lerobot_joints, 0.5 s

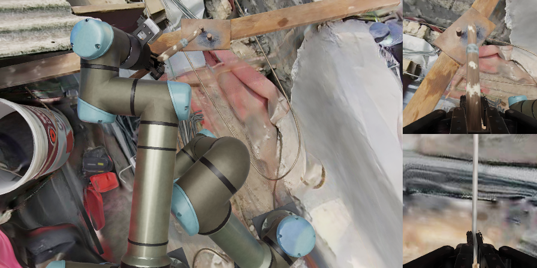R joints 113 -49 121 -171 -93 103, 452 106 -25, 17 1 -99, 97 17 17, 6. L joints 63 -82 73 -96 -106 -137, 571 -11 539, 10 -36 -93, -95 -31 2, 22. Camera 172 21 1499, 18 -7 -98, -37 -93 0
{"right_j1.pos": 112.7, "right_j2.pos": -49.0, "right_j3.pos": 120.7, "right_j4.pos": -170.9, "right_j5.pos": -93.3, "right_j6.pos": 103.4, "right_grip.pos": 7, "left_j1.pos": 63.0, "left_j2.pos": -82.3, "left_j3.pos": 72.5, "left_j4.pos": -96.3, "left_j5.pos": -106.0, "left_j6.pos": -136.6, "left_grip.pos": 25}

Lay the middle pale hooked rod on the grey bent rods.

{"right_j1.pos": 105.7, "right_j2.pos": -71.3, "right_j3.pos": 123.3, "right_j4.pos": -148.8, "right_j5.pos": -93.3, "right_j6.pos": 105.3, "right_grip.pos": 0, "left_j1.pos": 63.0, "left_j2.pos": -82.3, "left_j3.pos": 72.5, "left_j4.pos": -96.3, "left_j5.pos": -106.0, "left_j6.pos": -136.6, "left_grip.pos": 0}
